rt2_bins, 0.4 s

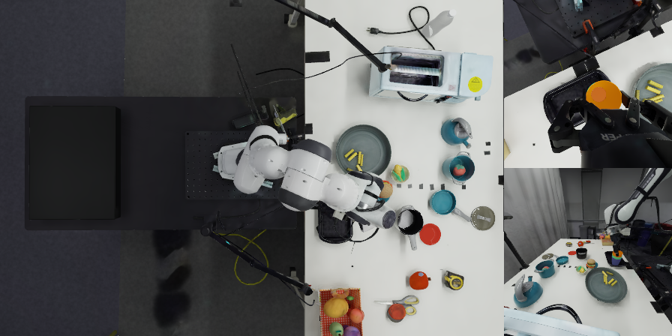R 363 -166 116, -31 15 -94, 43 90 0, 77. Camera -50 -53 1992, 2 1 -100, 100 -1 2

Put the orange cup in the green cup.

0 128 129 127 128 128 127 0
